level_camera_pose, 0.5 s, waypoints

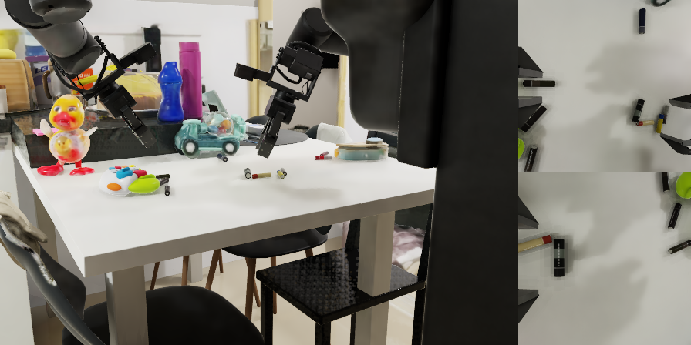R 9 210 1099, -37 93 -3, -6 0 100, 58. L -243 176 1050, 52 82 23, 41 -1 -91, 19. Camera 272, 0 23 97, 100 0 0
R502553525463593497494500600058 L439544513552582523541499409019

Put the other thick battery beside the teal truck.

R502553524463593497493500600059 L432538510552582524541500409019
